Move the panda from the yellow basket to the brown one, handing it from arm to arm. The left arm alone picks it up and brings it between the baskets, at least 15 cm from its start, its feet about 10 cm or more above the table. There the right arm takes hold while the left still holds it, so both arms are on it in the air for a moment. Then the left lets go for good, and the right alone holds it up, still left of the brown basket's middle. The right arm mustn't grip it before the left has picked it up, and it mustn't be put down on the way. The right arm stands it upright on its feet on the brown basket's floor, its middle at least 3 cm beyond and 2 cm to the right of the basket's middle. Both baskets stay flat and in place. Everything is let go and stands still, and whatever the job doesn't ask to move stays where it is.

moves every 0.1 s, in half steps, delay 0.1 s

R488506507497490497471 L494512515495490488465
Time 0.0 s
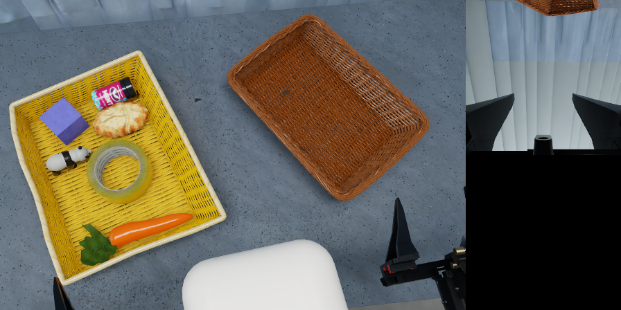C571 R560636285482507598402502482084 L441633257482506598402502482084

R477510517494480492471 L488524530489480478465
R466508520494472490483 L480526536487472472478
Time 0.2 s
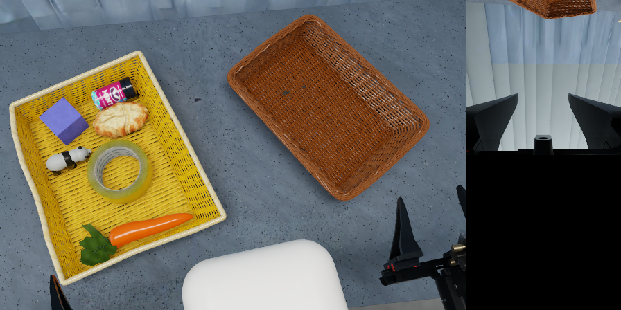C571 R560638286479510597402503479065 L441636259480511597402506479063

R464500519498470491500 L478518536491470471495
R464498519500470492500 L480518536492470469500
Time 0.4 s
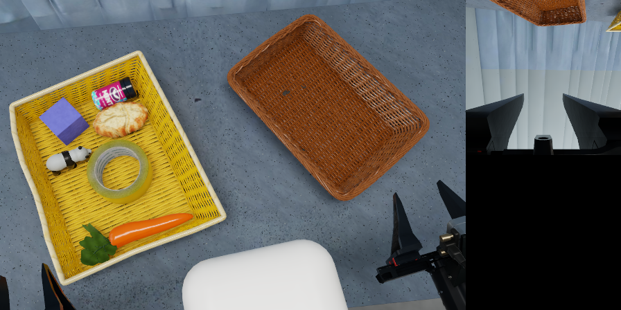C571 R557640288471514595405504471056 L439639262473519594405513470050

R464498519501472490500 L480520538492470469500
R464500519501472490500 L480522538490470468500
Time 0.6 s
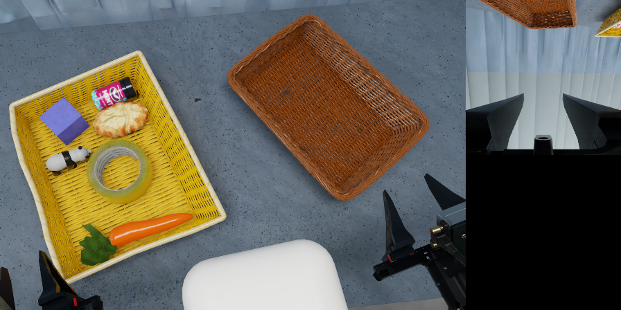C571 R554641289464517591408506462056 L438641266467526591410520461049

R466500520499472489500 L482526537489472470500
R466502520499470489500 L484530535487472470500
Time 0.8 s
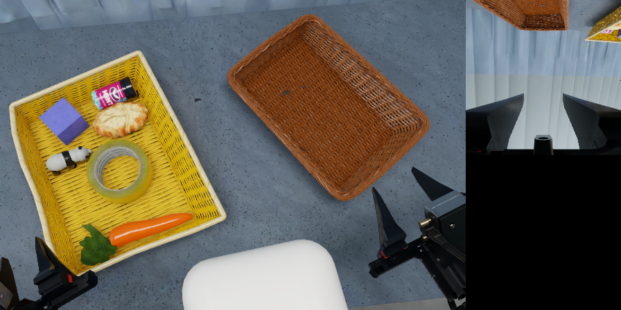C571 R551642291456520588411507454056 L436643270461532586416527453049

R466504520499470489500 L484534535485472469500
R466506518496470491500 L485534533485470469500
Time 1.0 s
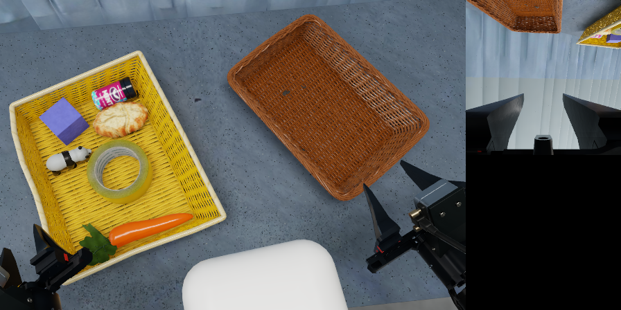C571 R548643293449523583416509446056 L435646273458540582423532445049

R466506518496472491500 L483536533485470469500
R466508518496472491500 L482538530485470471500
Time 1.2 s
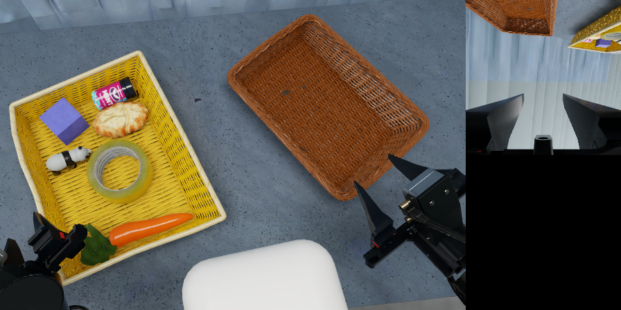C571 R545643295443527578421510439056 L433649277456548576432537437049

R466512518497472489500 L482540530483470471500
R467512516495470488500 L482540528483472471500
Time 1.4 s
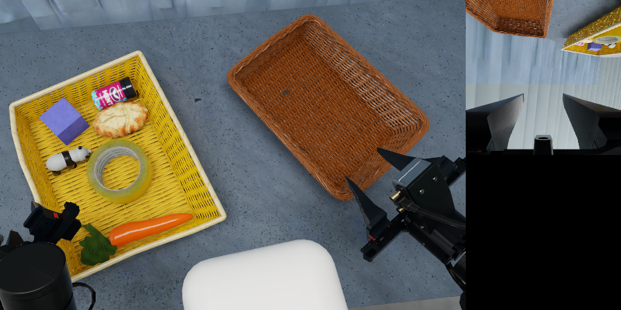C571 R542644297438530572427511433056 L432651281454555569442540429049

R467514514492470490500 L484540529484472469500
R465516514492470490500 L486542527482472468500
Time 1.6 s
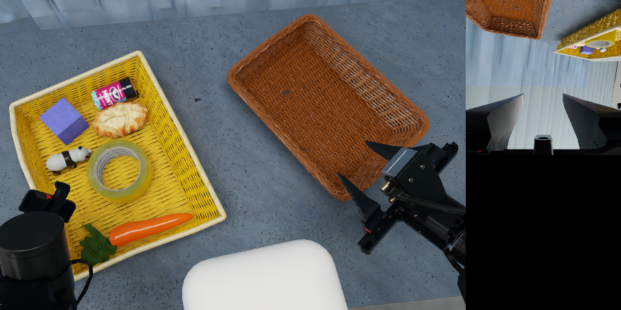C571 R539645299433533566433512426056 L430655284453563562452541422049

R465518514492470490500 L488542530482472468500
R465518514492470490500 L488544528482474468500
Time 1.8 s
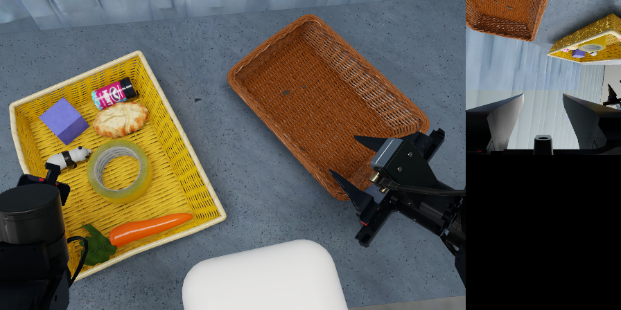C571 R536646301429537559440512421056 L429658288455570555463542417049

R466518512492470492500 L489544526482474468500
R466520510492470492500 L489544524479472470500
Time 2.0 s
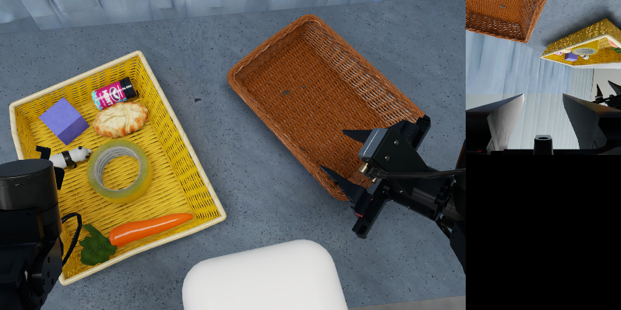C571 R534647303425540552448512416056 L427661291458577548475541412049

R466520510492470492500 L489544524479472470500
R466520510490470489500 L490546522479472470500
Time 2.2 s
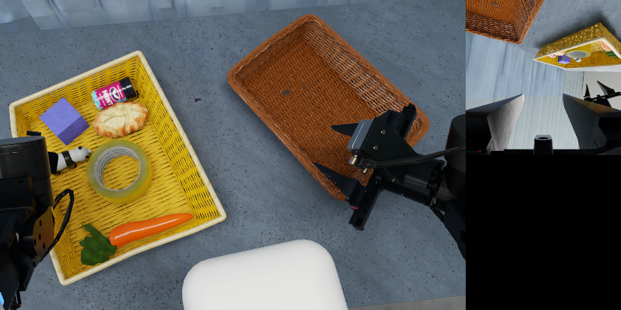C571 R531649305422544545456512411056 L426664295462583541486538409049

R468520510490470489500 L490546522479474470500
R468520510490470491500 L490546522479474470500
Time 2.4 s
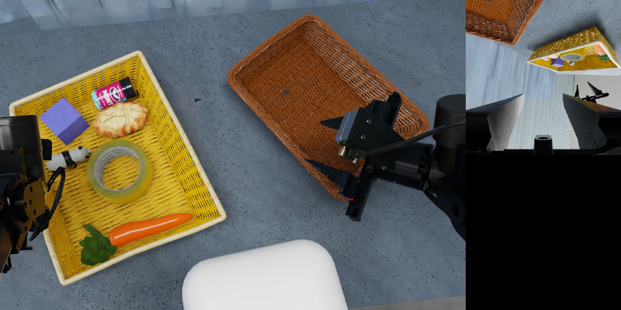C571 R528650307420548537464511407056 L425667298467588534498535406049

R467520508490470491500 L490546520479474470500
R467520508490470491500 L491546518477472469500
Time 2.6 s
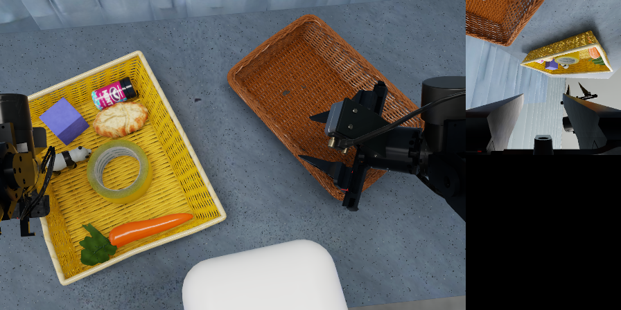C571 R525651309419551529472510404056 L424670302474593527509530405049

R467520506489470493500 L493548519478472467500
R480516499491480495500 L497536503483482479500
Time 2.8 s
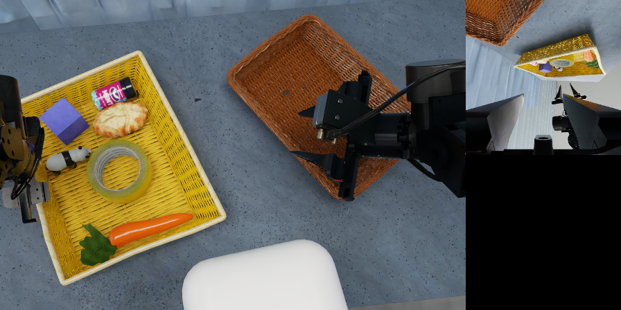C571 R522653311419554521481508402056 L422673306481596521520524405049

R482514497491482495500 L500534500484486481500
R481514501493482496500 L498530506484486481500
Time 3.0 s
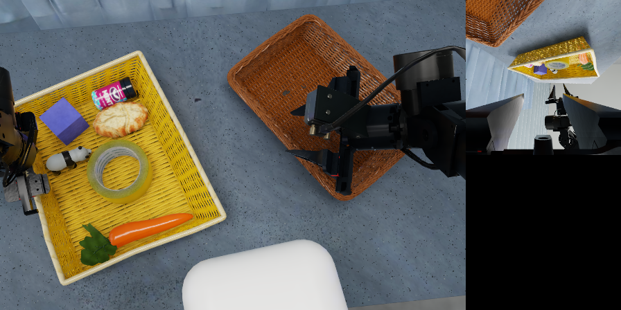C571 R521654311419556515486507401056 L422676307487598516527519406049

R479516503493482496500 L496536507484484481500
R486512496492486498500 L499528496487490488500
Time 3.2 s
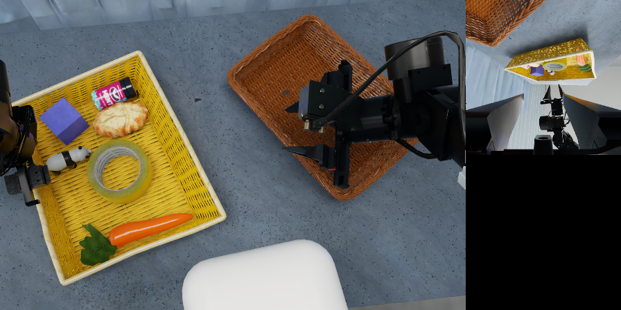C571 R519654313419558510492506401056 L421677310492599514532516407049

R488510497492488498500 L502526494488492491500
R488510497494490498500 L501524498488492491500
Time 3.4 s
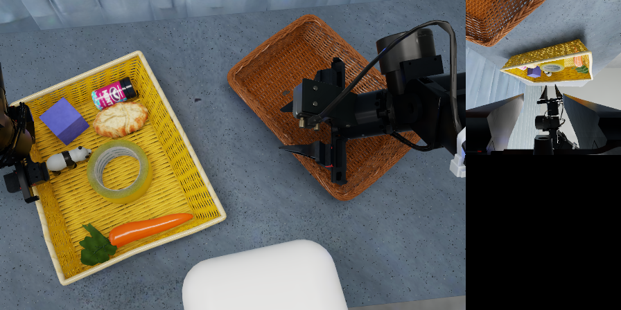C571 R518655313420559507495505400056 L421679310495599511536512407049

R486512496494490498500 L499528498489490489500
R488510497494490498500 L499526496487490488500
